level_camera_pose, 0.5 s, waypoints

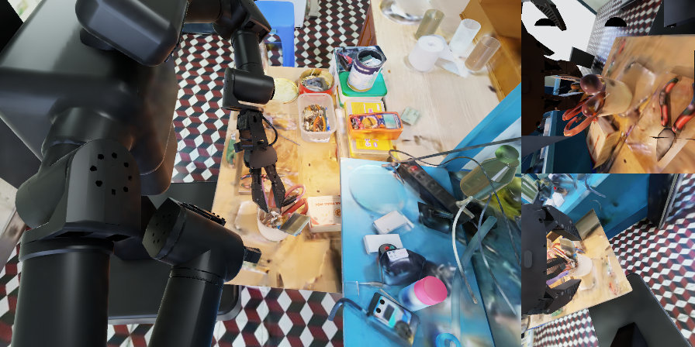R -46 717 232, 37 91 20, -82 21 54, 96. L 34 767 359, 23 63 -74, 90 14 40, 35. Camera 929, 0 85 52, 100 0 0
R488679308537591520418521554096 L508692340523563426590514540035

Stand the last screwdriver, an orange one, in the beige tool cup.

R488679308537591520418521554097 L506683354529552420575540553036
